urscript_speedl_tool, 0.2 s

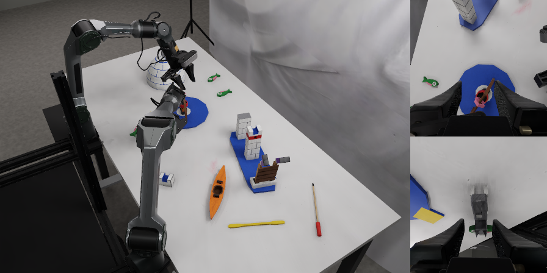R -200 936 1036, -44 87 25, -49 0 -87, 42. L -72 823 1167, 40 90 -16, -68 18 -72, 49. Camera 1009, 0 69 73, 100 0 0

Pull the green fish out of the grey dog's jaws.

speedl(in_tool([0.001, 0.005, 0.029, -0.07, 0.01, -0.17]), a=5) # right
rq_move(142) # right
speedl(in_tool([0.000, 0.000, 0.000, 0.00, 0.00, 0.00]), a=5) # left
rq_move(128) # left
